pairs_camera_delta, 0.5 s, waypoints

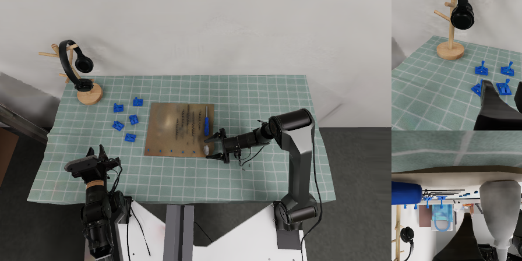R 52 78 904, -90 23 36, 8 92 -38, 62. L -333 66 734, -29 -72 63, 96 -26 13, 26. Camera 910, 0 -38 -92

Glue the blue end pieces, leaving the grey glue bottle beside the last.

R: position x=+30 y=-16 z=-33 rotation rx=+1.0 ry=+9.2 rz=-3.5 grip=+6 | L: rotation rx=+0.0 ry=+0.0 rz=+0.0 grip=-1
